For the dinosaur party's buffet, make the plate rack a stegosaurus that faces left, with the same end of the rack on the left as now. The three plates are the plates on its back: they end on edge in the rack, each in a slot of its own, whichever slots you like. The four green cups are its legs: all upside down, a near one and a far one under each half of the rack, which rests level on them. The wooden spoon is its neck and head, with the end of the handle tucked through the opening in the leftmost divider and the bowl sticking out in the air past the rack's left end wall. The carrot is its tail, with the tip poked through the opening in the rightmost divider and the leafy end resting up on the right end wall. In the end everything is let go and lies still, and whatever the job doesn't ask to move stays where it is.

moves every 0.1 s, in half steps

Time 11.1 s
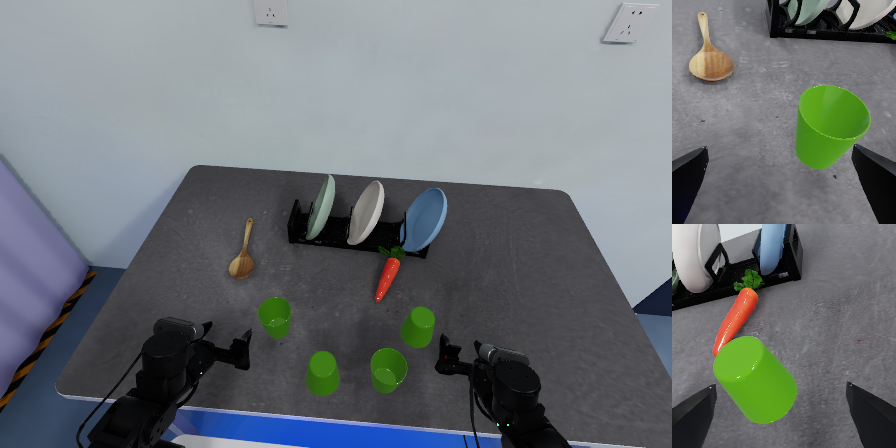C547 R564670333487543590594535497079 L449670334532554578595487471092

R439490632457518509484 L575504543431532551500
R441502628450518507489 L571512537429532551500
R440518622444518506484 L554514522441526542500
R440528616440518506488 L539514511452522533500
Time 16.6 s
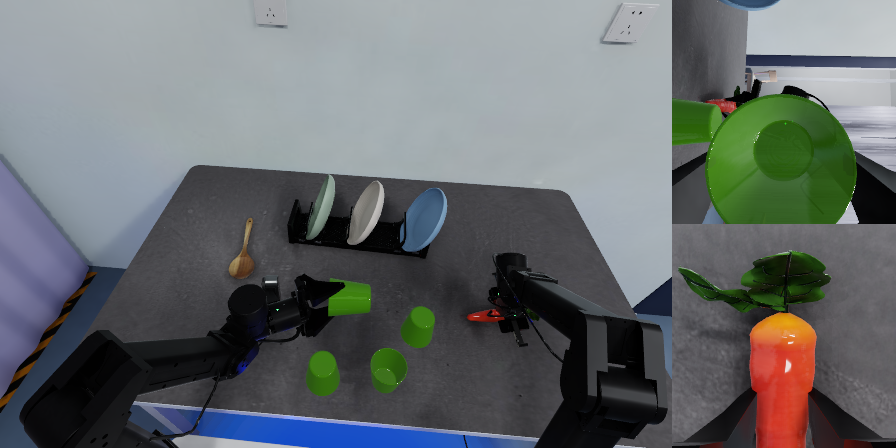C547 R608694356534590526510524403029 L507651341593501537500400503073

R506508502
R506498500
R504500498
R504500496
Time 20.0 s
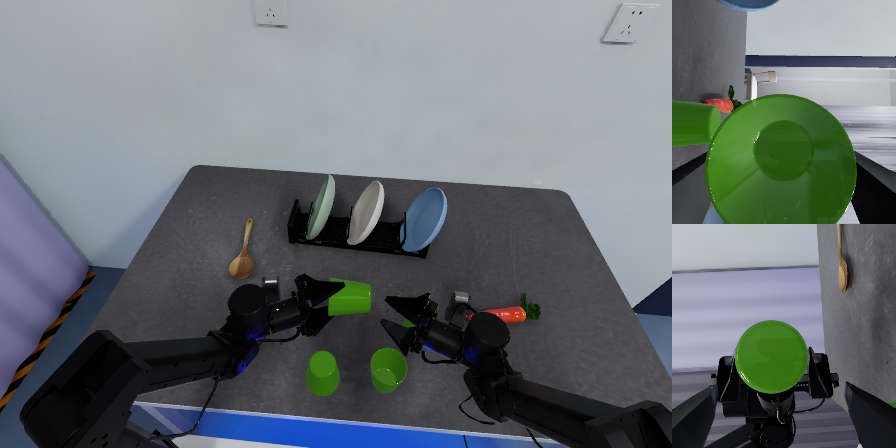C547 R523652335413503549501600496080 L507651341593501537500400502073

R495488492506496502500
R498492494
R498494494
R498494494
R498494494
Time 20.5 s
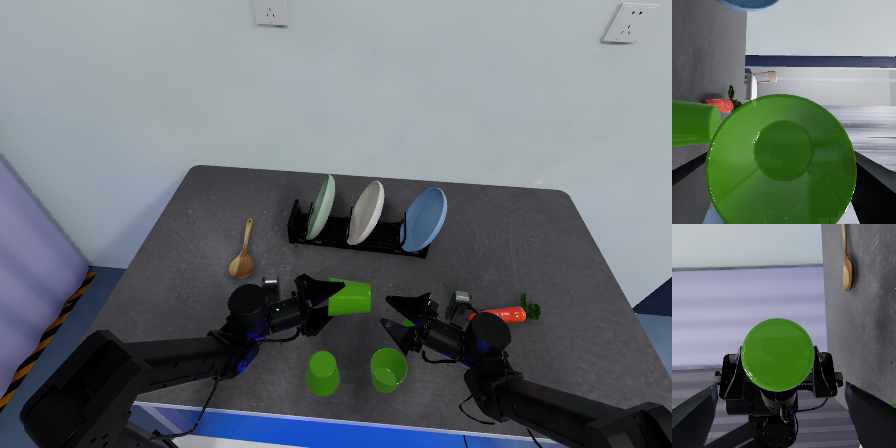C547 R523651335413502549500600497080 L507651341593501537500400502073

R498496496
hold
hold
hold
R471500518
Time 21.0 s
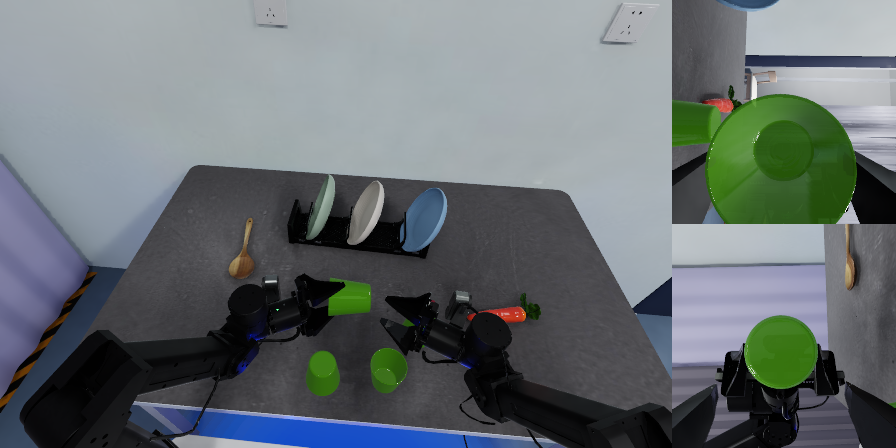C547 R522651334412502547501600498080 L507651341593501537500400502073

R440498536
R435494545
R441494542
R468496526502504500466
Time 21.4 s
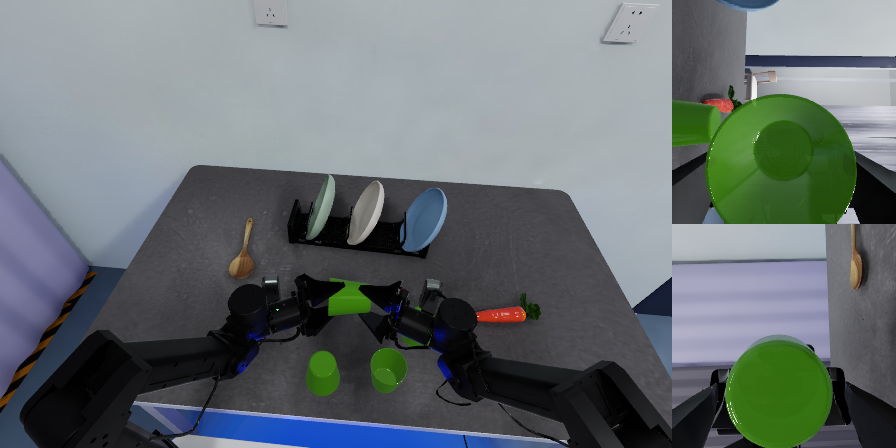C547 R510651341411502546501600498074 L507651341593501537500400502073

R491496513502502500466
R503498508500502500480
R502500506500502500483
R502498506500502500483
R502498506500502500483
R502500506
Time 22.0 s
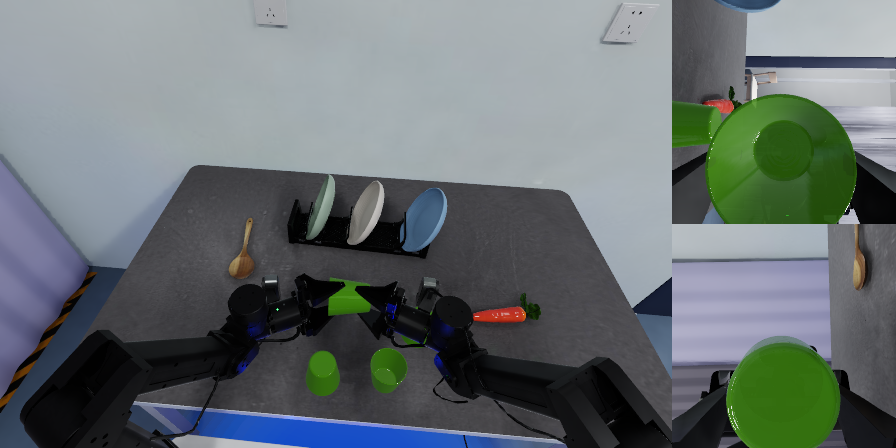C547 R509651341411502546501600498065 L507651341593501538500400502073

R502500506
R502500504 L500500500500502500521
R502500504 L500500498500502500521
L500500498500502500514
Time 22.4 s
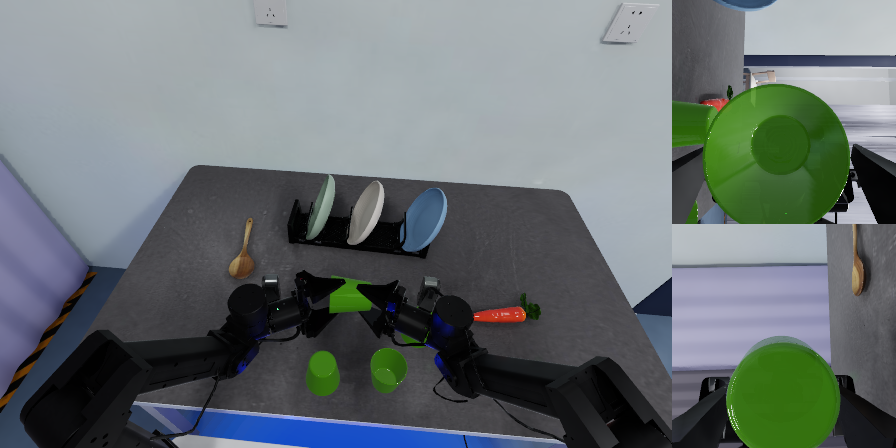C547 R510651342412502548501600498065 L507651341593500537500400501091

R498500496
R496498496
R498498496
hold
R519498487501496492490 L467504488
R539498477505494482490 L434504474
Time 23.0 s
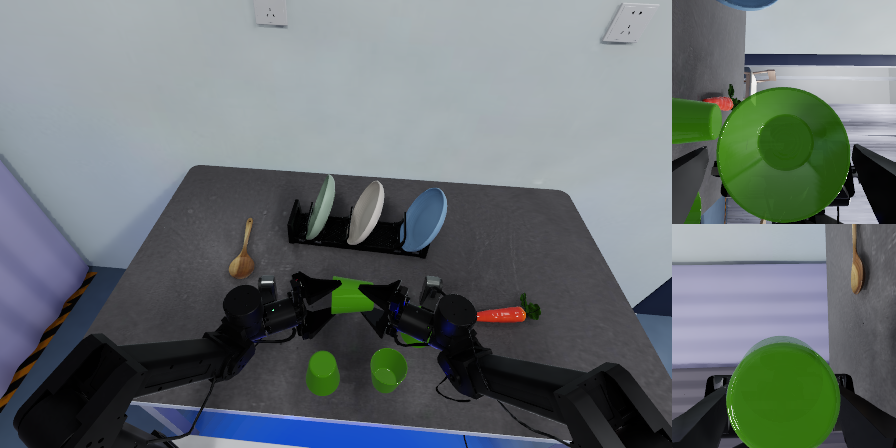C547 R512650341412503547504600499065 L503651340593500537500400501092

R543500477513486453490 L424502467500500502491
R533506480515478429490 L432502467500502502491
R531506478518472415490 L460504479498502500495
R534516476518470409490 L487506489
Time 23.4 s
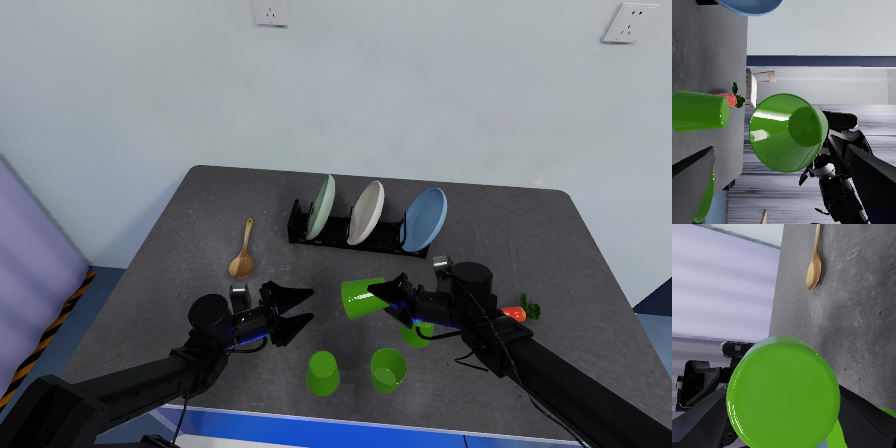C547 R518646339413530539537592512064 L492651335593500537500400501084

R548524471518470407490 L500504496
R560526468518472407490
R587538458518472407490
R611548452520470408490
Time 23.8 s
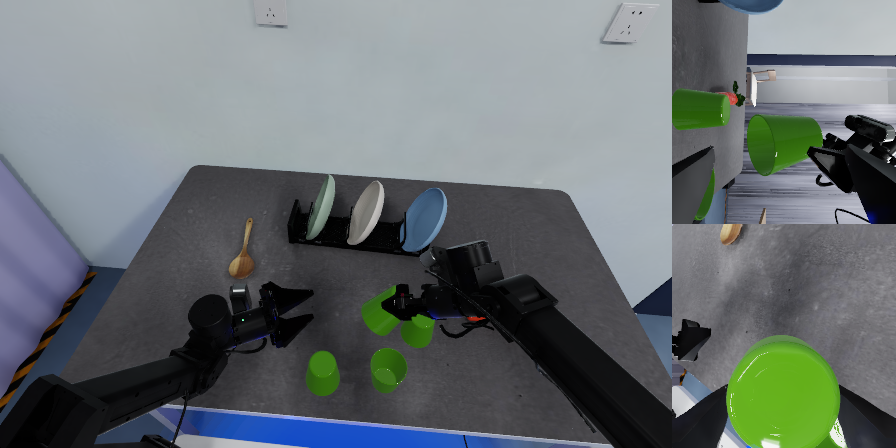C547 R531650333441574532580549534064 L492651335593500537500400502083

R623554452518472415490
R623554456517474421490
R594564466512480441490
R564574476507486459490
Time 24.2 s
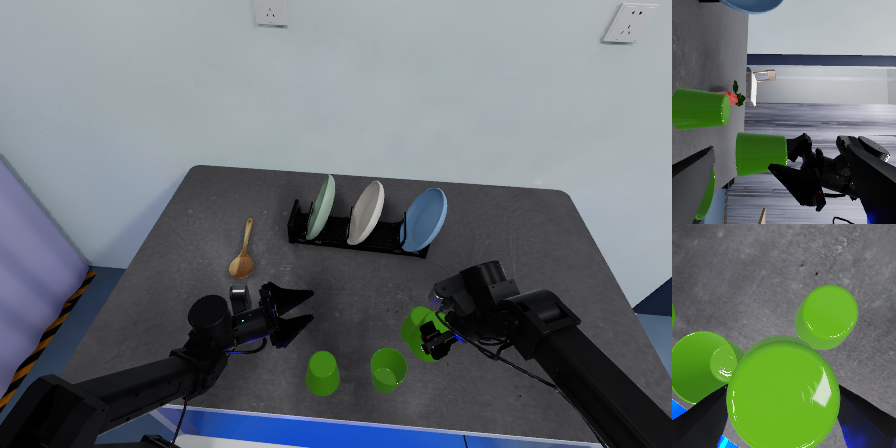C547 R551661326473590534587507549064 L492651335593500537499400502083

R531580490505492480490
R516580499505496492490
R506580504
R502580506
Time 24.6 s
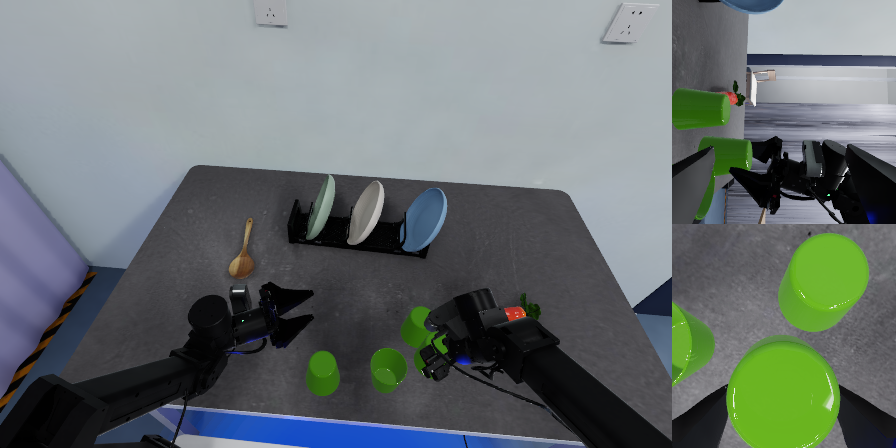C547 R554677324478592534585501552064 L492651335593500537499400502083

R498566506
R498552506
R498524506
R500508502
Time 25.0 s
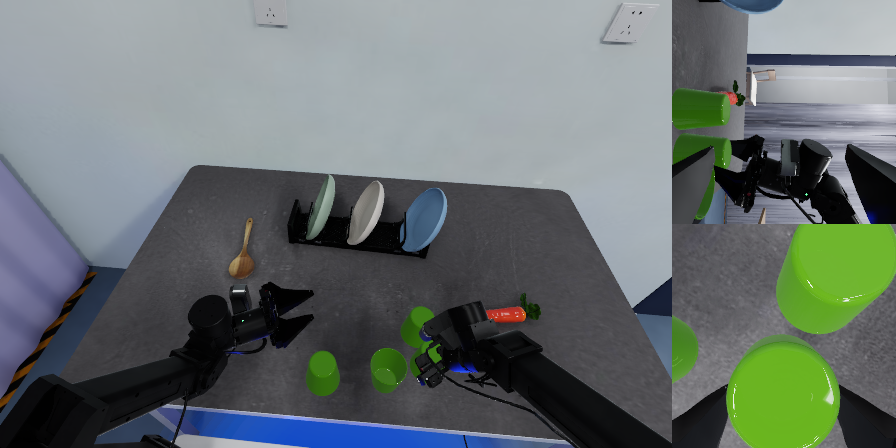C547 R554685325478591535585500552064 L492651335593500537499400502083

hold
R502502498
hold
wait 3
R502502498498500498519
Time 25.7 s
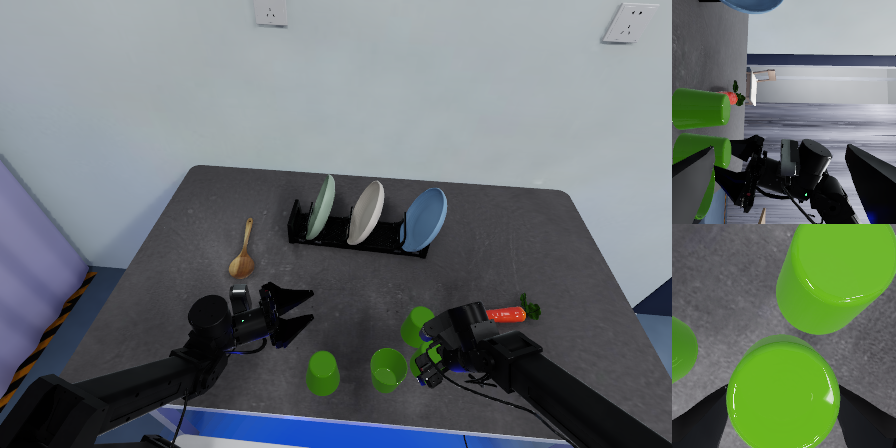C547 R554686325478591535585500552067 L492651335593500537499400502083

R500502498500500498519
R500502498500500500513
hold
hold
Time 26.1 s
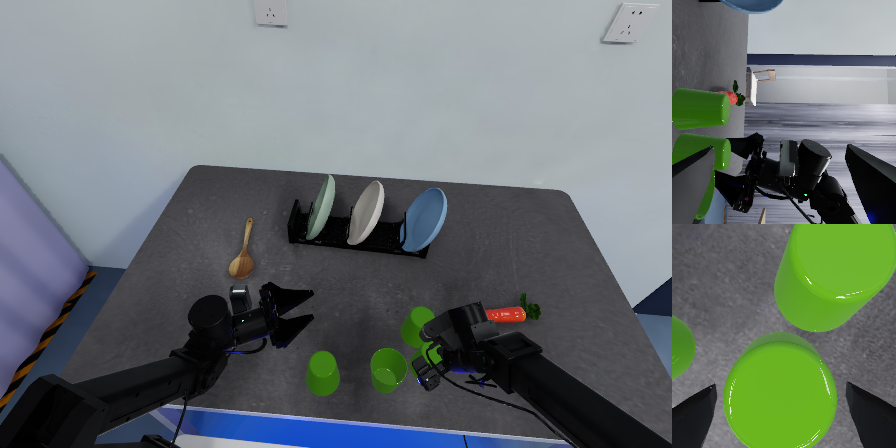C547 R554686325479591535585500552082 L492651335593500537499400502083

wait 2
R505470490
R514442477
R486416471498472500508
R454410465496444498508
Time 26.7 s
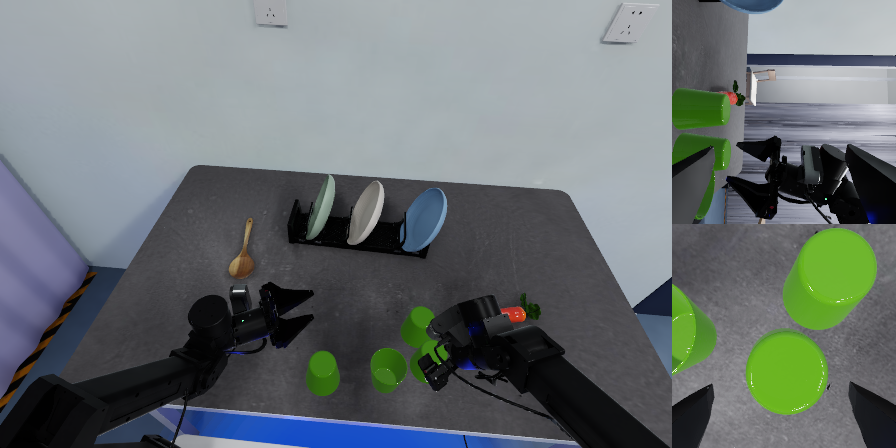C547 R553673322474590534580500560087 L492651335593500537499400502083

R424440467496420498507
R414472470498410498500
R428502477498424498500
R445514484500442500500
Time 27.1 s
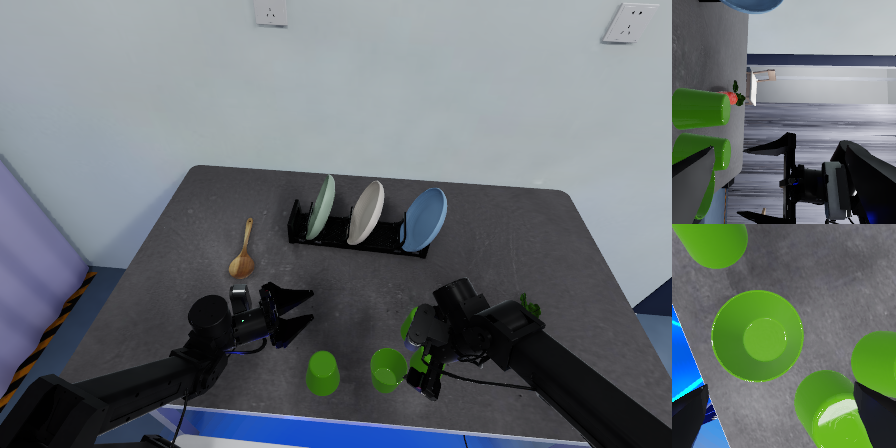C547 R538669317462591516541501591092 L492651335593500537499400502083

R471510492500468500500
R488500497502486500500
R496494500
R498496500
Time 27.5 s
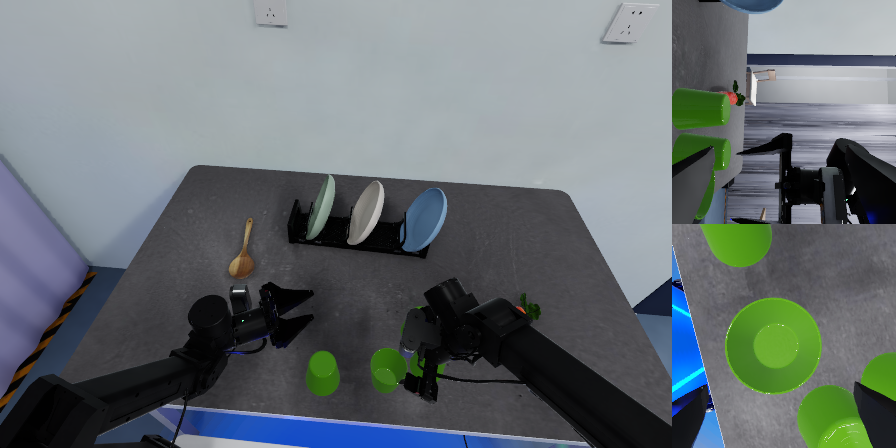C547 R536670317461591513532501595092 L492651335593500537499400502083

R498496500
R498496502
hold
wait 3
R486524499
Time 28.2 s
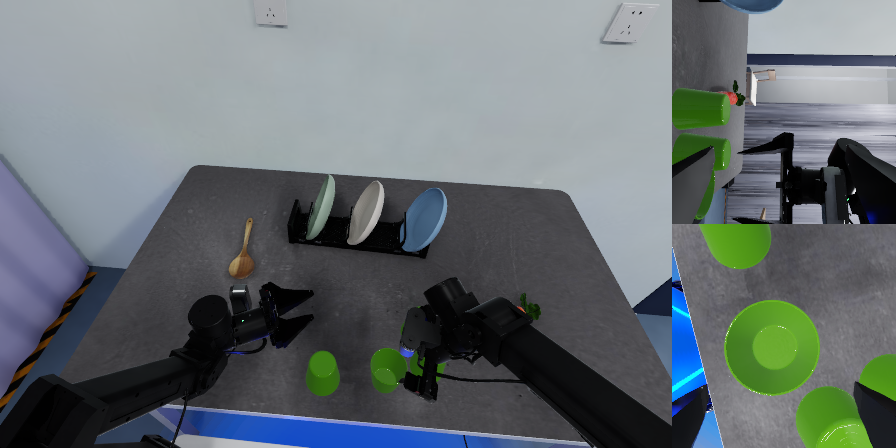C547 R535670317461591513532500595092 L492651335593500537499400502083

R472546498498496500500
R468562502
R470562508
R475552510
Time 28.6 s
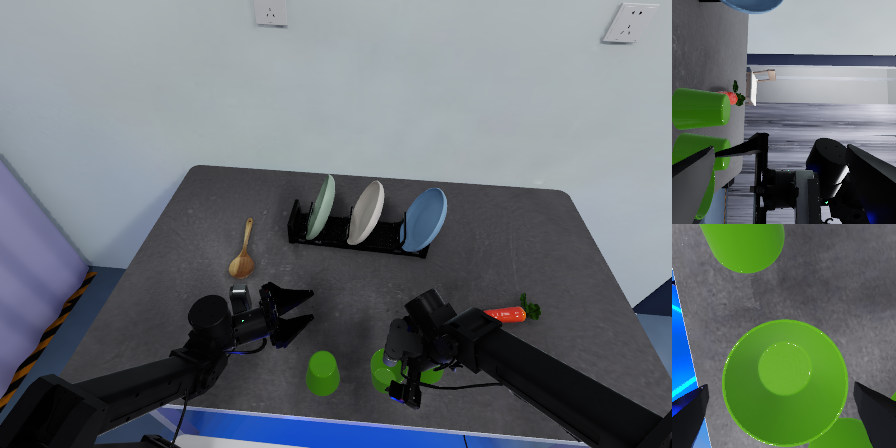C547 R529681317461591510529502596092 L492651335593500537499400502083

R479544511
R491526509502502500465
R498512504502502500465
R502504502502502500478
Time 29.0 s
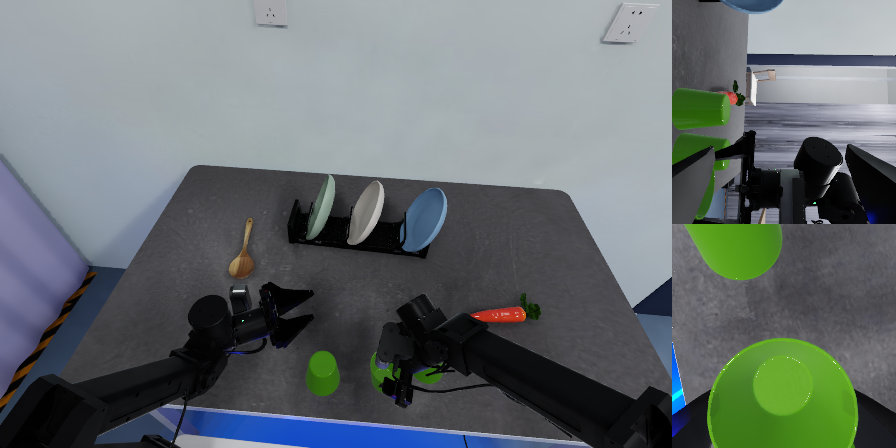C547 R527685318460591511529501596073 L492651335593500537499400502083

R502504500500502500485
R502504500500502500485
R502504500500502500485
R502504500
R502504500
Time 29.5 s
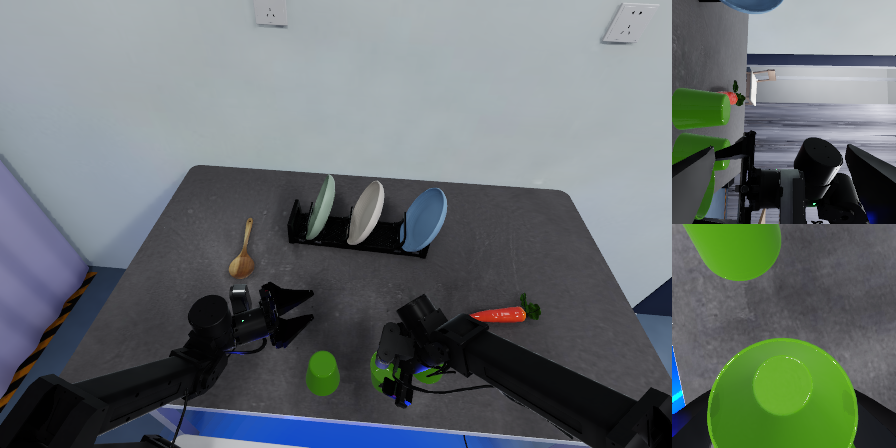C547 R527685318460591512529501596073 L492651335593500537499400502083

R500474500
R500446502498502502490
R487430515482520527490
R476434526465536550490
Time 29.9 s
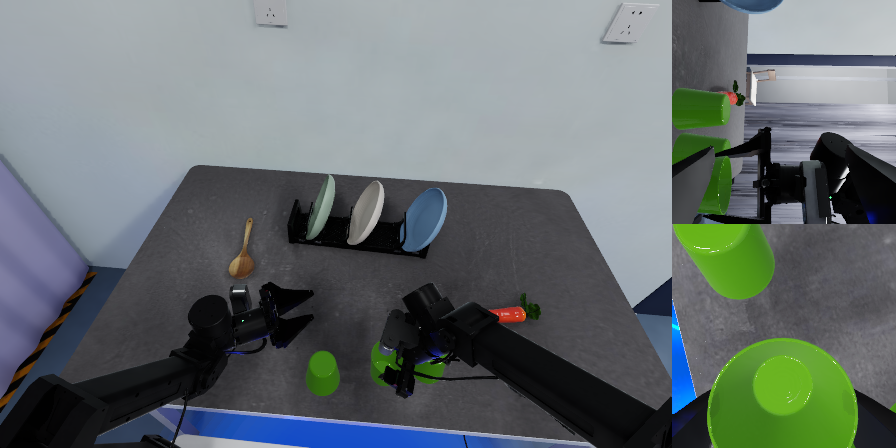C547 R527678319456589511534505594073 L492651335593500537499400502083

R468444528454546563490
R462446531454546567490
R458444537455548569490
R460444537455548569490
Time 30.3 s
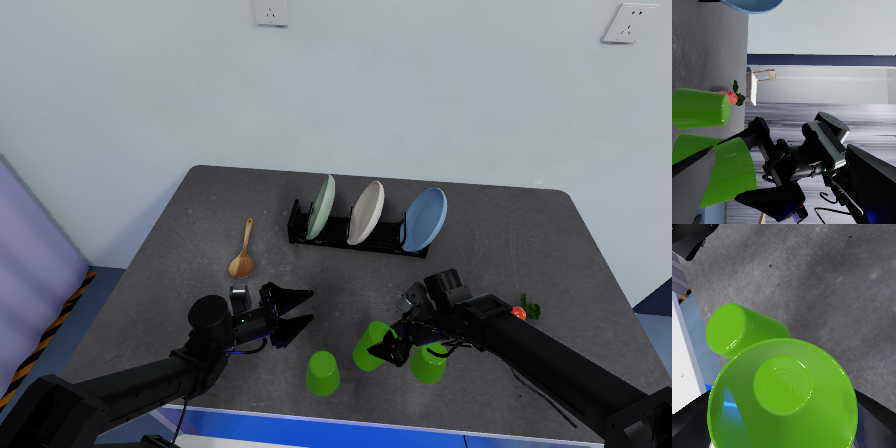C547 R520669326423563508550553568073 L492651335593500537499400502083

R463444539455548569490
R465440542455548569490
R465436544457550569490
R467434546459550569490
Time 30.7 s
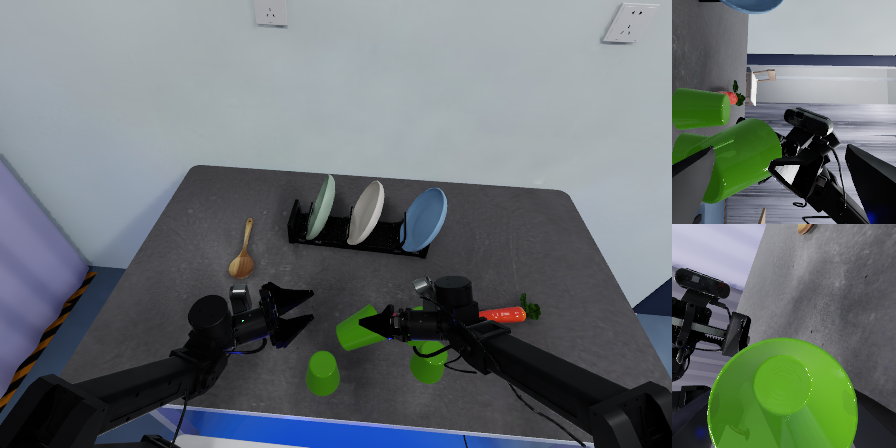C547 R514662333408532522537588530073 L492651335593500537499400502083

R469434548461548569490
R473436548462548565490
R483444539469540552490
R488452531479530542490
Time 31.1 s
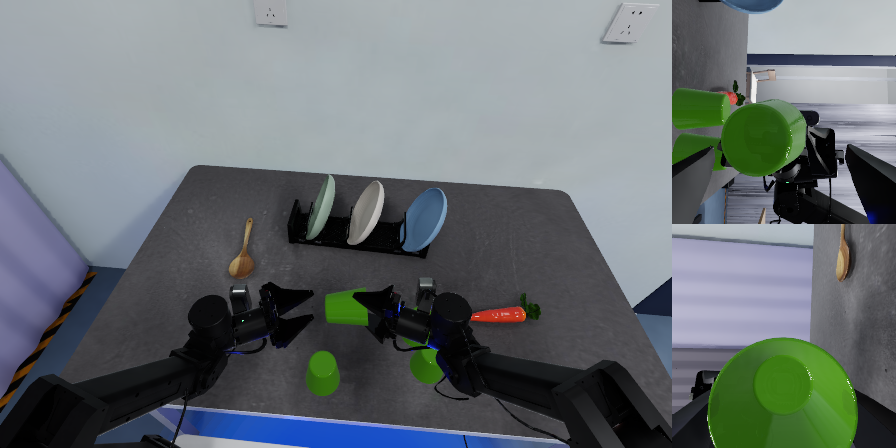C547 R509654340410507542508600501073 L492651335593500537499400502083

R495472520490518525490
R501484510497508510490
R502490504
R502492504
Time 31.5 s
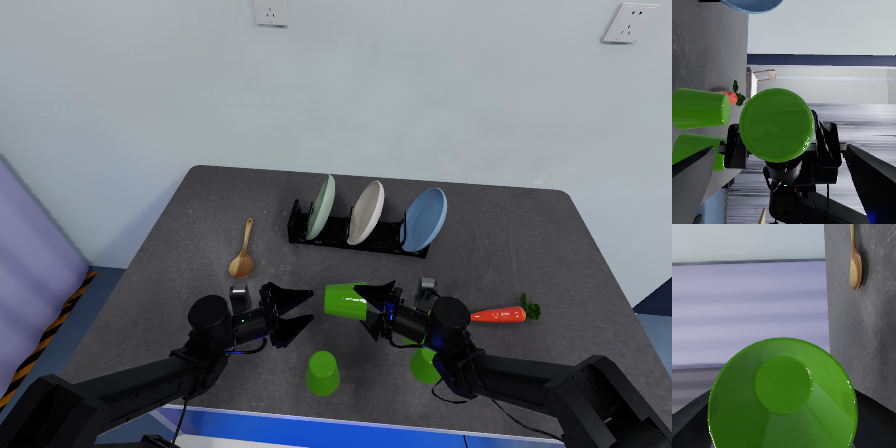C547 R509652341412502547501600497073 L492651335593500537499400502083

R500494504
R500494502
R500494504
R500494502
R500494502
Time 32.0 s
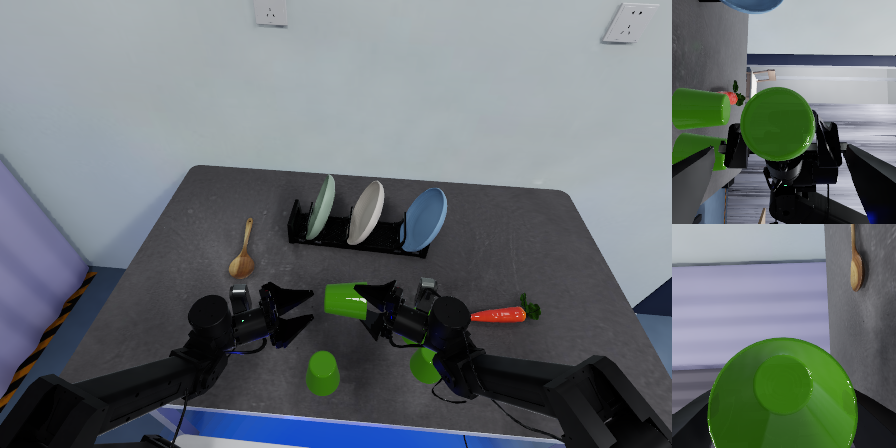C547 R509651341412502547501600497073 L492651335593500537499400502083

R500496502
hold
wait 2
L531502510
L562504522
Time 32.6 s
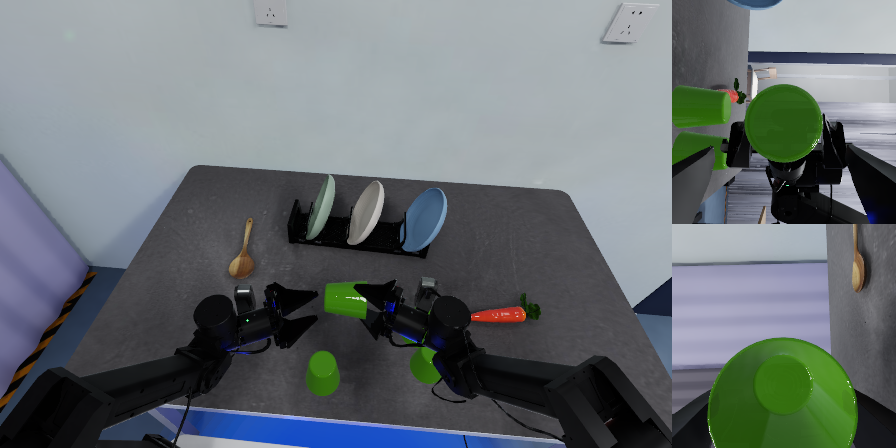C547 R509651342412502547501600498073 L494652335593501536500400503083

L570498529
L562494532
L535494520502496500463
L511496509502498500463
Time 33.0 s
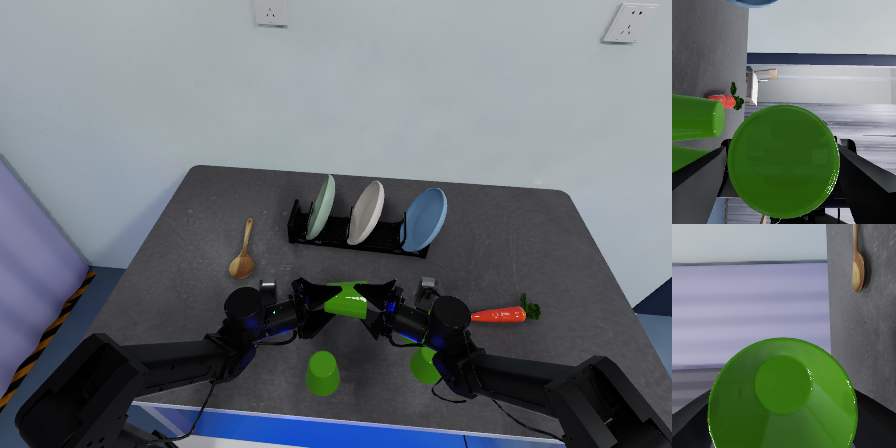C547 R509651342412502547501600498073 L505652339593501536500400502066

L500498506502498500479
L500500504500500500484
L500500504500500500484
L500500504500500500484
hold
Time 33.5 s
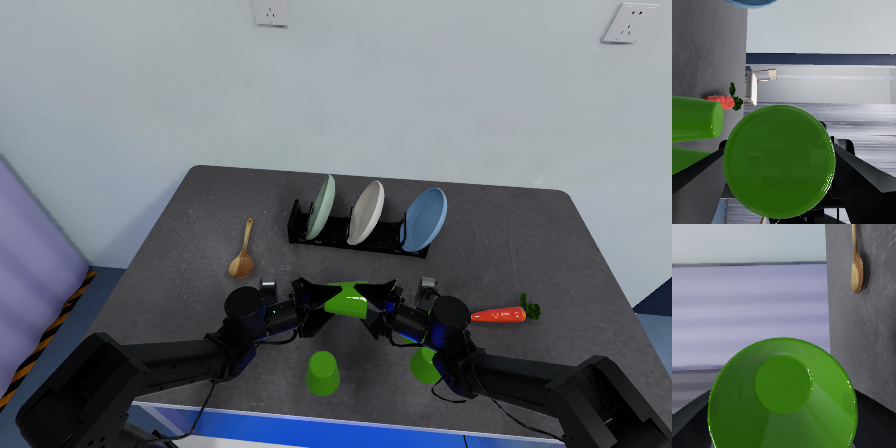C547 R509651342412502548501600498073 L506652340593501536500400502064

hold
R500498500500500502520
R500498500500500502520
R500500498500500500514
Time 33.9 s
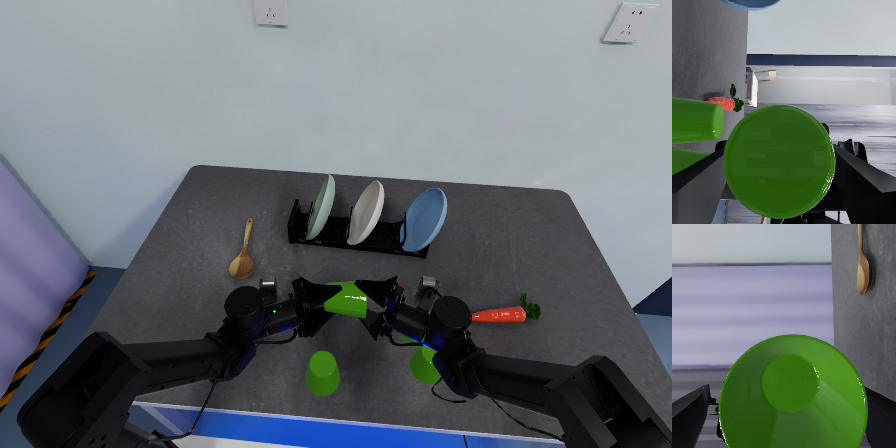C547 R509650342412500548500600499091 L505652340593501537500400502064

R500508498
R500508500
R500506500
R500504500
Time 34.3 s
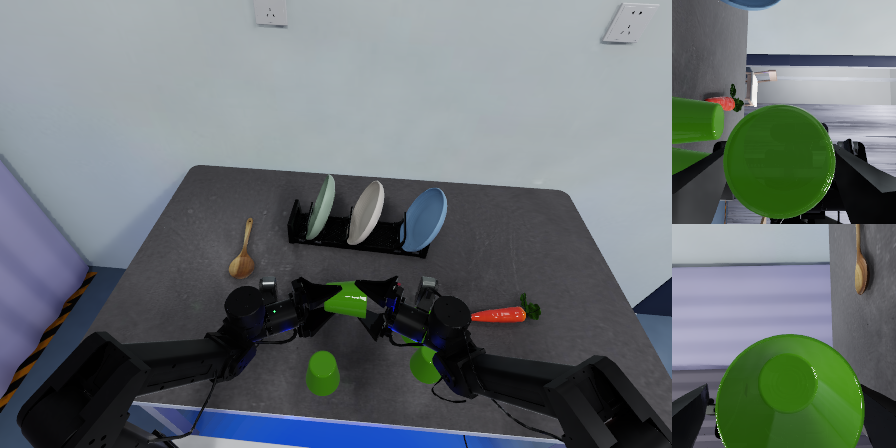C547 R509651342412501548500600498092 L505652340593501537500400502064

R529504484 L483484493502500504490
R556504468 L465468486502500506490
R592500472501502492495 L471426486505504522490
R617502480501502484495 L487394493506504534490
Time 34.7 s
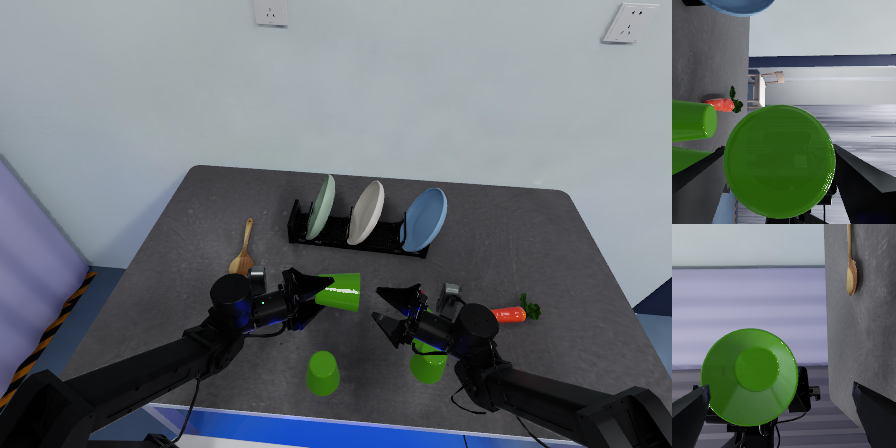C547 R522650338413503549503600499089 L501640339593506537507400499064

R627500509502504470483 L494438494508508562490
R624502532501504460485 L490512495506510588490
R627500545503506454478 L486572495505510602490
R627504543503506452485 L483590493511510603490
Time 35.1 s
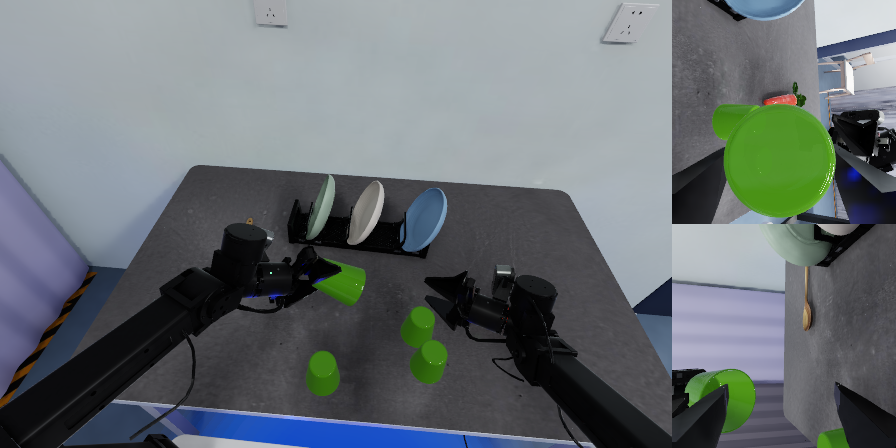C547 R545648345418520554524597501067 L501635340584542534547412492064

R627504541503506452479 L480592495513512603490
R627504541503506450485 L478582498515512601490
R621512542506508435484 L476578500517512599490
R619522540507514421490 L474578500517510597490
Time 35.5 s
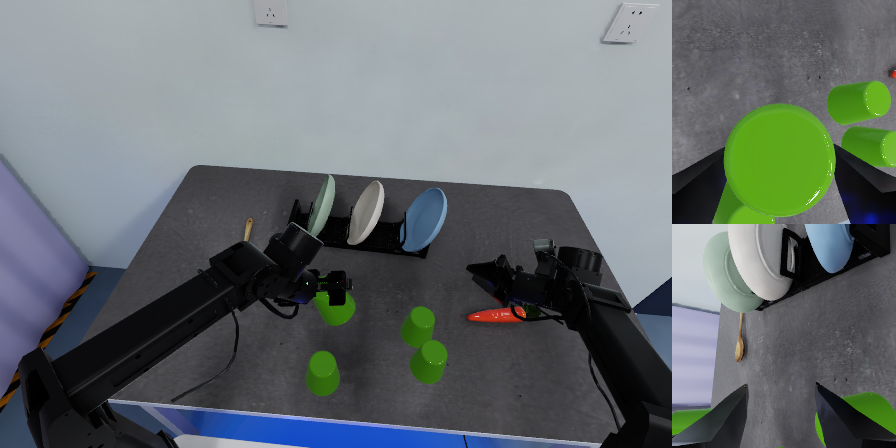C547 R573648356437547562560580500040 L498653340540585534592466478064

R600536533508516409495 L474580502513508577490
R584542526509520403500 L476582504510504557490
R572542525510520405500 L484584505506502532490
R572534527512520407500 L490590501503500518490
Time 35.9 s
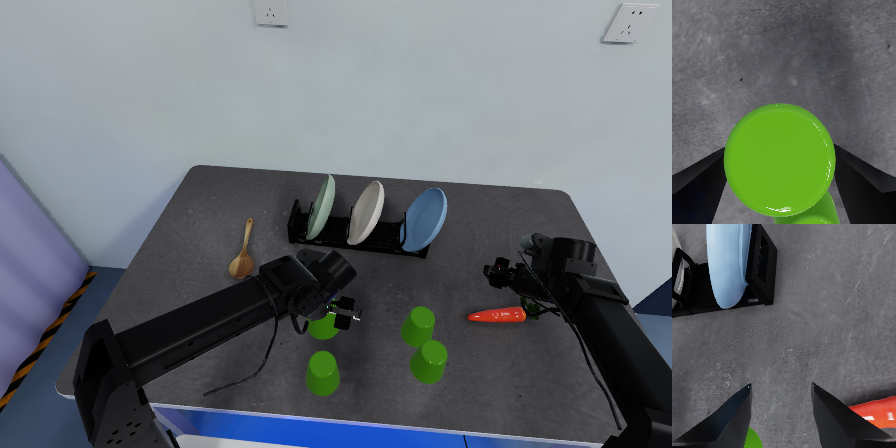C547 R588656361481569569595532495037 L494669339512592538596498473064

R562526522509518425500 L496588502502500506490
R549516519508514443500 L500588504
R529504512508508469500 L500572504
R515498507505504488500 L500558504
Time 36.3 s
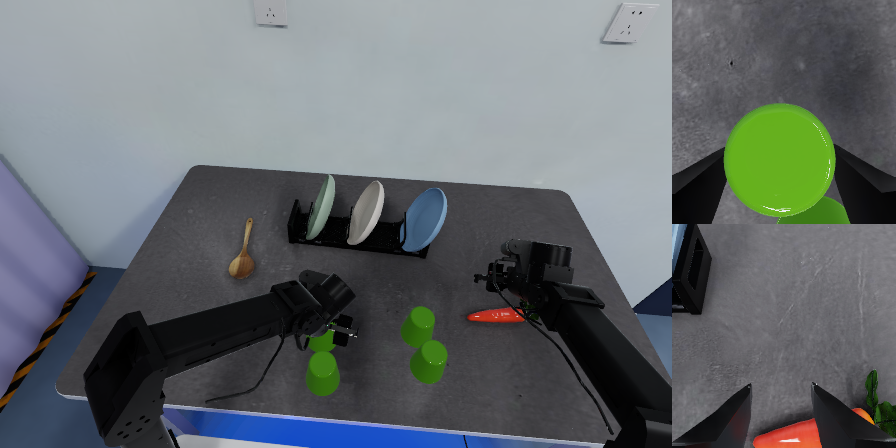C547 R595659364507569572599501489037 L494685339511592538596500473064

R504498502 L500530504
L498512502
L496504500
R502496502 L494506498
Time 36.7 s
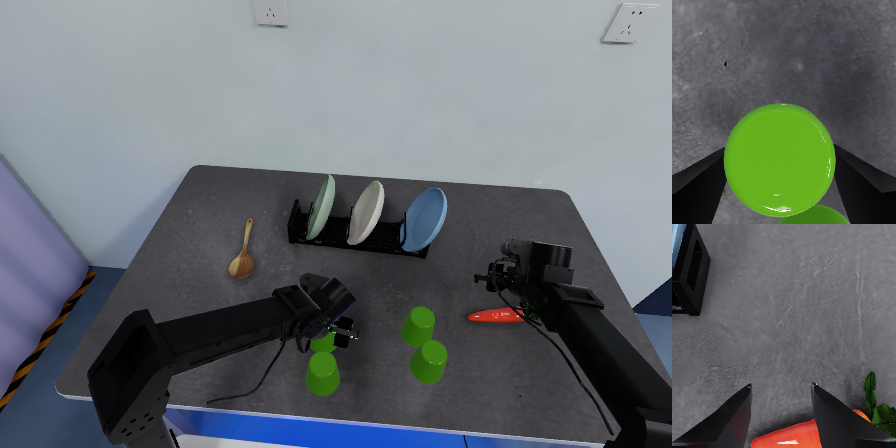C547 R595659364507568573599500489037 L494687340512591539596499473064

L494506498
L494506498
L494504500
L496504500
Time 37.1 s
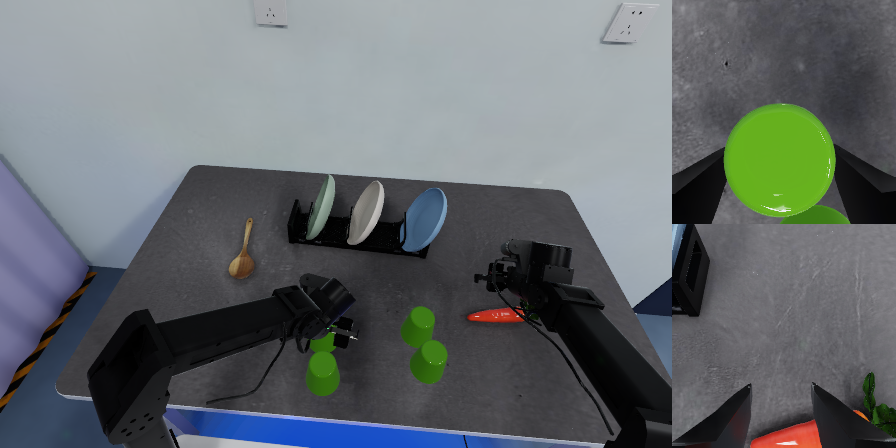C547 R595659364508568573599500489037 L494687340511591539596500473064

L496504498
L496504498
L498504498
L498502498498500502520
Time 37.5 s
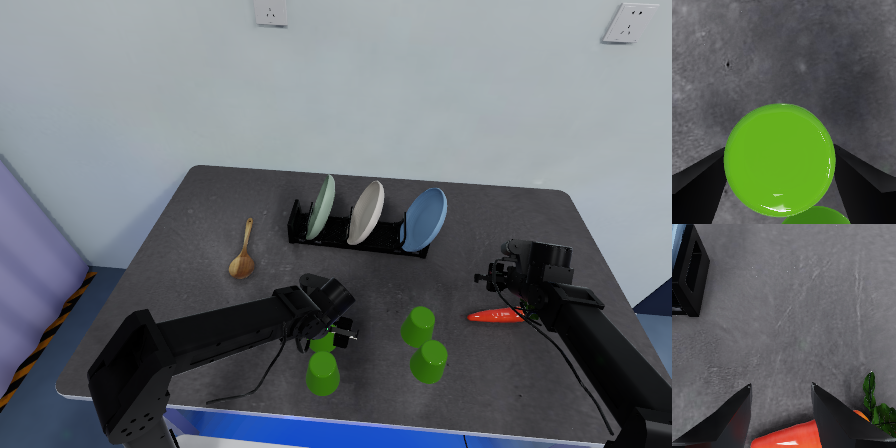C547 R595659364508568573599500489037 L494687340511591539596500473066

L498502498498500502520
L500500500500498500513
L504496502
L504496502
L504496502
L502496502
L499466488
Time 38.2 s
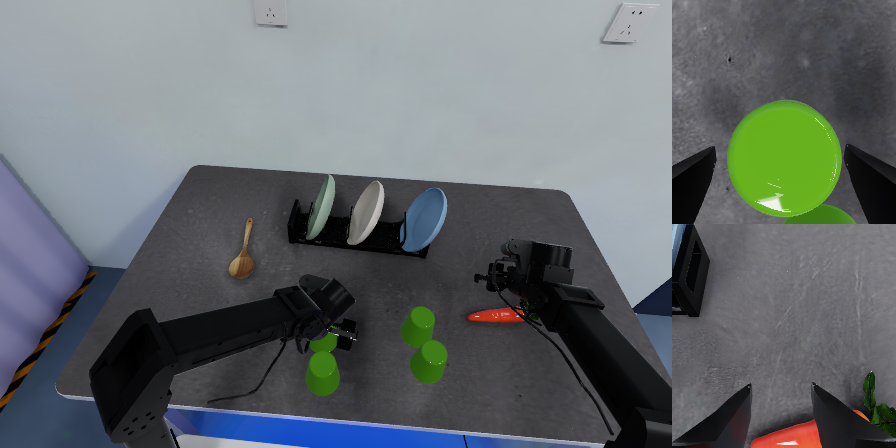C547 R595659364508568573599500489037 L493687339510592538596501473082

L494436474
L509396485508506499481
L522374504514510499481
L542376533524516500464
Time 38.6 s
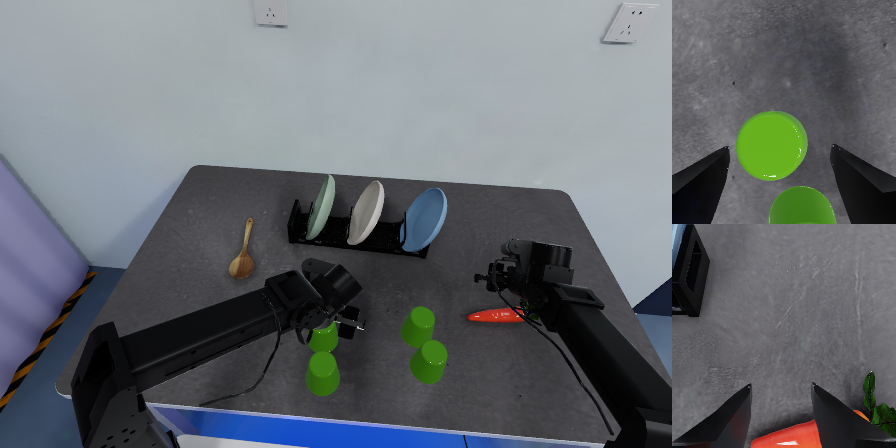C547 R595659364508568573599500489037 L498667339514588545595500469057

L554384550530520502473
L577426575540526501486
L594460588548532501500
L609482599556536500500
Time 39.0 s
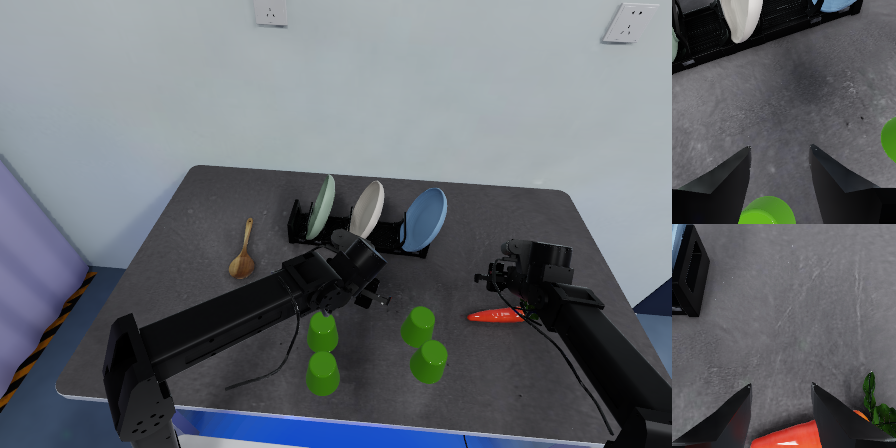C547 R595659364508568573599500489037 L513655354523574563589510455037

L617482602560538496500
L619480604562540494500
L617482606562538494500
L615506600558538494500
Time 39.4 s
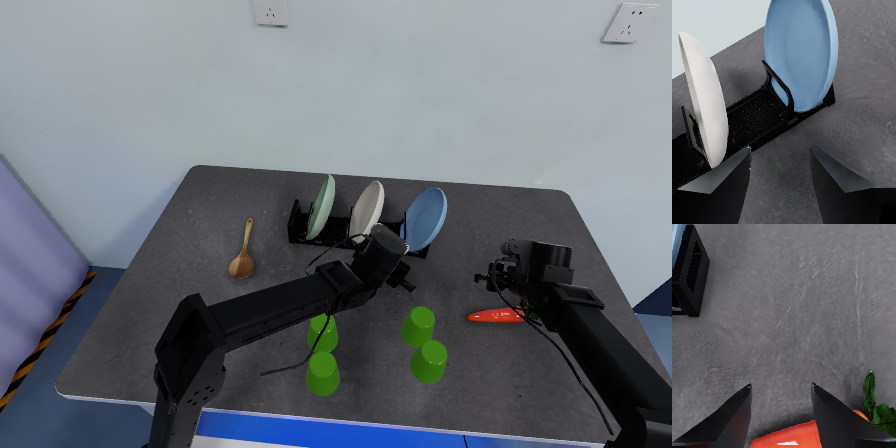C547 R595659364508568573599500489037 L534656375541547578577528442037

L610528591556536494500
L587566568544530495500
L568588552536524496500
L548574535526518496500
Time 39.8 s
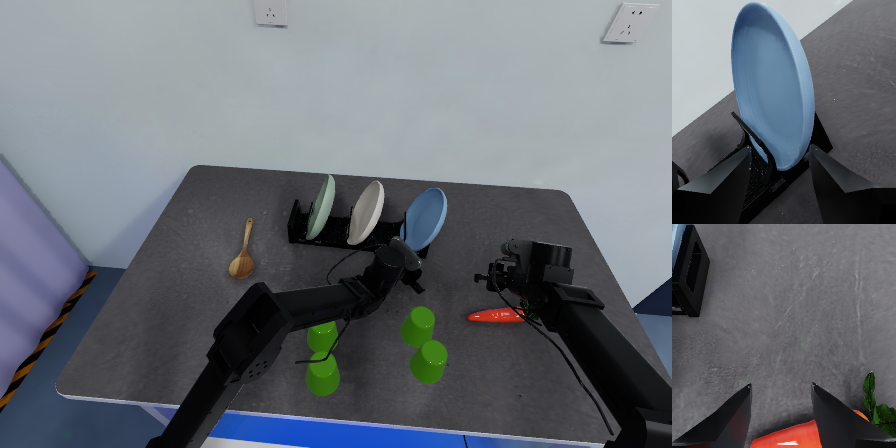C547 R595659364508568573599500489037 L549672388555528579567542439037

L536556526520514497500
L523518514514510495500
L512500505508506495500
L506494502504504498500
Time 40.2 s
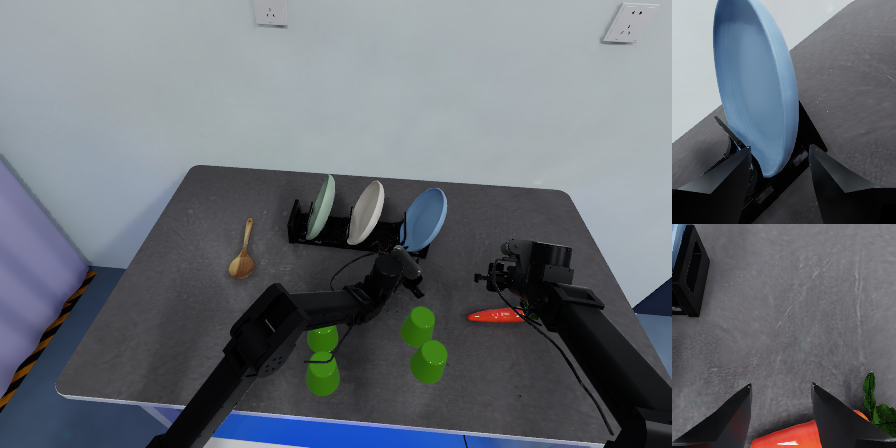C547 R595659364508568573599500489037 L552677391558522578565545439037

L506496500
L506500500
L506500500
L504502500
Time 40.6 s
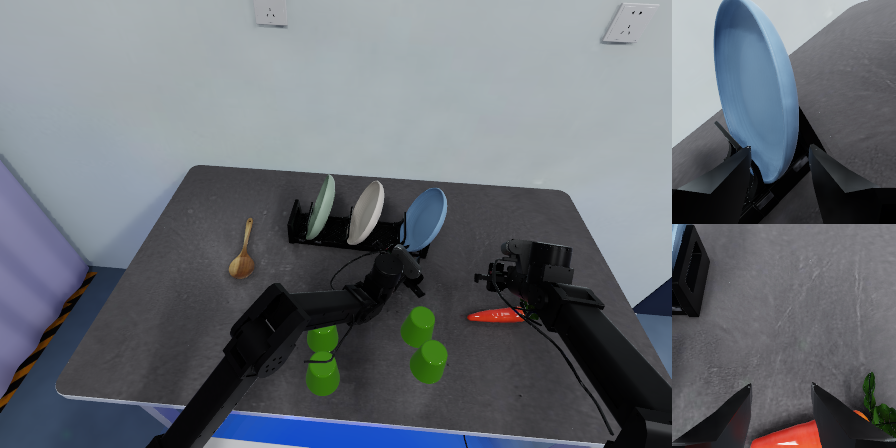C547 R595659364508568573599500489037 L553676391559521578565545439037

L502504500
hold
hold
hold
L521500517498498496500
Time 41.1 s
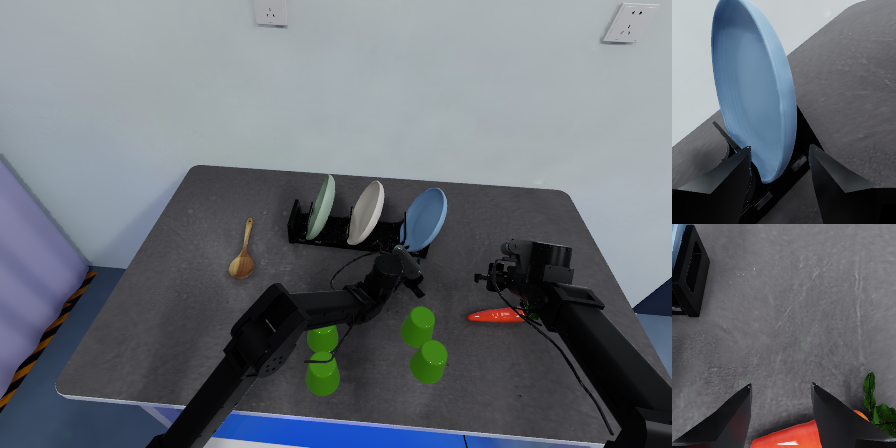C547 R595659364508568573599500489037 L554676391560520578565545439037

L540498531496498494500
L543510543494498496500
L541520547494498500500
L533524544494498502500
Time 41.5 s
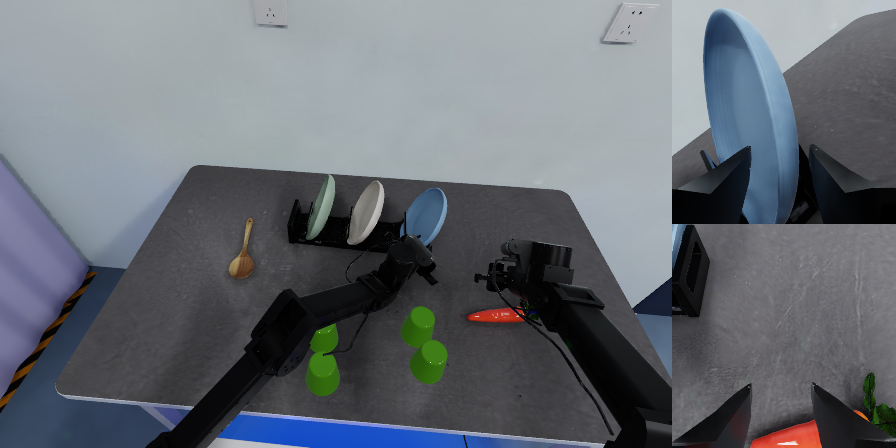C547 R595659364508568573599500489037 L562676400560518578567542439037

L527526536494500504500
L513518519494500502464
L502516504496500502464
L500508500498500502480
